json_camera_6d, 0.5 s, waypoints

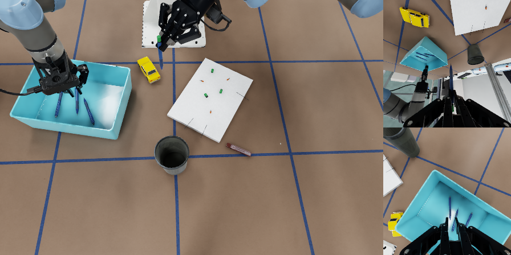R -359 -112 763, -4 41 91, -90 38 -21, 22. L -74 -208 623, -63 75 19, 70 66 -26, 10. Camera 802, 5 -41 -91
{"right": {"position": [-0.359, -0.112, 0.763], "rotation": [0.434, 0.827, -0.356, -0.900, 0.381, -0.213], "gripper": 0.022}, "left": {"position": [-0.074, -0.208, 0.623], "rotation": [0.320, 0.032, 0.947, 0.704, 0.661, -0.260], "gripper": 0.010}}

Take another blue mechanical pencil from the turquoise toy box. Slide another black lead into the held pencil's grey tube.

{"right": {"position": [-0.365, -0.112, 0.768], "rotation": [0.449, 0.824, -0.345, -0.892, 0.393, -0.224], "gripper": 0.022}, "left": {"position": [-0.074, -0.208, 0.623], "rotation": [0.320, 0.032, 0.947, 0.704, 0.661, -0.260], "gripper": 0.000}}
